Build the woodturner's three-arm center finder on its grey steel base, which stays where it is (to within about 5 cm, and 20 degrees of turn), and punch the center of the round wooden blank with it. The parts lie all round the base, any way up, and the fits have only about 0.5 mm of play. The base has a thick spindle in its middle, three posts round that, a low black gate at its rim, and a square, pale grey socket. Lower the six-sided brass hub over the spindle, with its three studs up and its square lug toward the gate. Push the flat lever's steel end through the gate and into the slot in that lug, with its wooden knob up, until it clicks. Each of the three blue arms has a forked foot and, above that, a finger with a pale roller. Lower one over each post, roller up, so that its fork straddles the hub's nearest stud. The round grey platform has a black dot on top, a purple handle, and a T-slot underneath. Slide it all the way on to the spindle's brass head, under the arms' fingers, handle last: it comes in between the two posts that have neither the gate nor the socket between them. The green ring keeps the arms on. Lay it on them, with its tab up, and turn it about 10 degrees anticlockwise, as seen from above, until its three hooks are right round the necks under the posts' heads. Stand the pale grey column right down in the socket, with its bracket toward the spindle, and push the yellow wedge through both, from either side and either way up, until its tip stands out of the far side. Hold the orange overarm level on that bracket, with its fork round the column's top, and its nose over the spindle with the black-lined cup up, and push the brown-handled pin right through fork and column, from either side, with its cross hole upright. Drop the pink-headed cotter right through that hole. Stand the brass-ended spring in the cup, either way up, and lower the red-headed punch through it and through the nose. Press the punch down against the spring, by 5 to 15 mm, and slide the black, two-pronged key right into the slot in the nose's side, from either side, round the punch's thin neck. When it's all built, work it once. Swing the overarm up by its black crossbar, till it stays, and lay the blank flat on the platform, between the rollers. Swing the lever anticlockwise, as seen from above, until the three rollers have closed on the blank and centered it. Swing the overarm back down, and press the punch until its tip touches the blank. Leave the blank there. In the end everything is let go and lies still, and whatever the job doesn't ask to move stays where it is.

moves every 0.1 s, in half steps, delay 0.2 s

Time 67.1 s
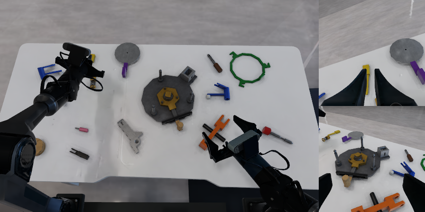C566 R540671310455534582588500548099 L435676376506552585594524478031

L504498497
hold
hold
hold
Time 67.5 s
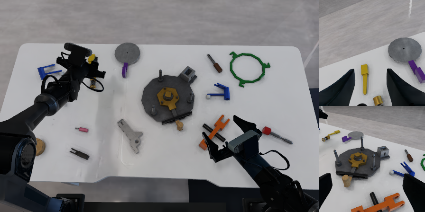C566 R540671310455534582588500548099 L436676376507552585594525477045

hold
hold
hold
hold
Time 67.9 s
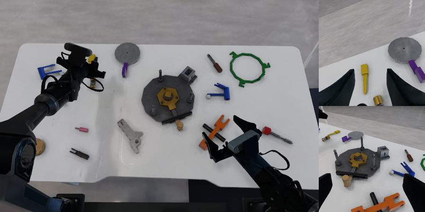C566 R540671310455534582588500548099 L436676376507552585594525477045

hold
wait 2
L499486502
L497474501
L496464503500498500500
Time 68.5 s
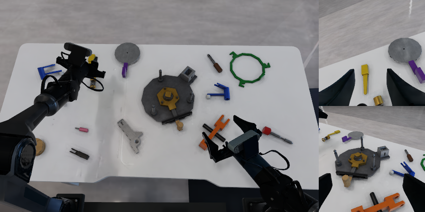C566 R540671310455534582588500548099 L436676375507552585594525477045

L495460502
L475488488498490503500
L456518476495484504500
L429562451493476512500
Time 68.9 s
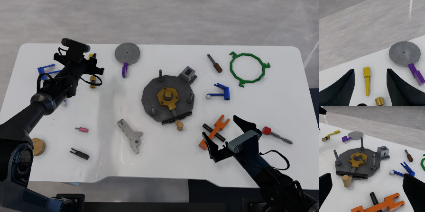C566 R540671310455534582588500548099 L435670375506552585594525478045

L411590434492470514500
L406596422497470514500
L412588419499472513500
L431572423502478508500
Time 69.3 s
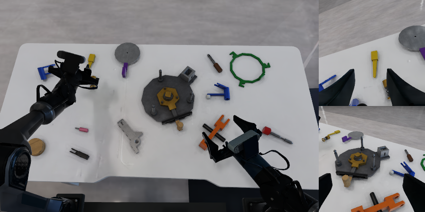C566 R540671310455534582588500548099 L424682365492556582595531489045

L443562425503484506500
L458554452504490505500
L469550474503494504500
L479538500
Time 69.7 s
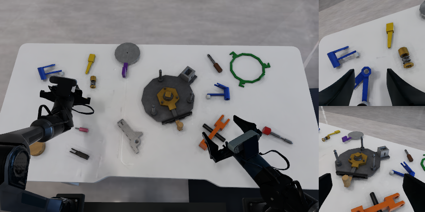C566 R540671310455534582588500548099 L415692353481554582594535499045

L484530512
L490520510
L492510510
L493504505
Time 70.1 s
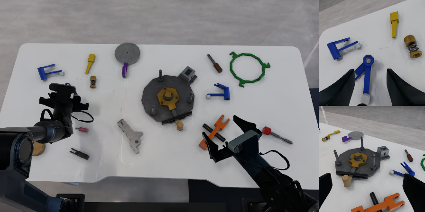C566 R540671310455534582588500548099 L413697353479554582593536500045

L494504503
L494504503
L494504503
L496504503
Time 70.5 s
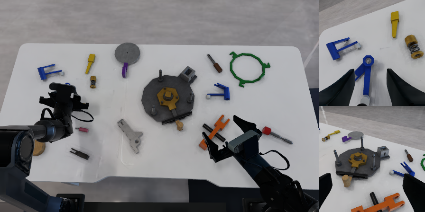C566 R540671310455534582588500548099 L412697353479554582593536500045

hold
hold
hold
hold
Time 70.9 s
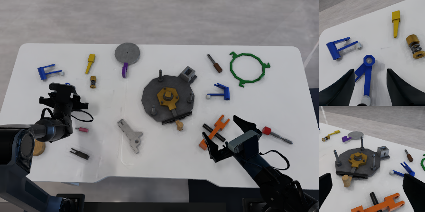C566 R540671310455534582588500548099 L412698354479554582593536500045

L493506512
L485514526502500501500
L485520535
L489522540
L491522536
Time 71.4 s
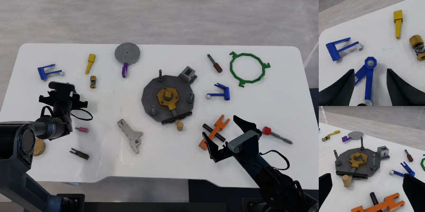C566 R540671310455534582588500548099 L410700357479553582593536501045

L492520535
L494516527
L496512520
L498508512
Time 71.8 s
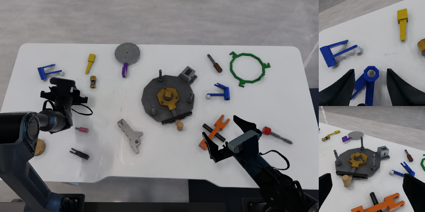C566 R540671310455534582588500548099 L408704363479553582593536501045

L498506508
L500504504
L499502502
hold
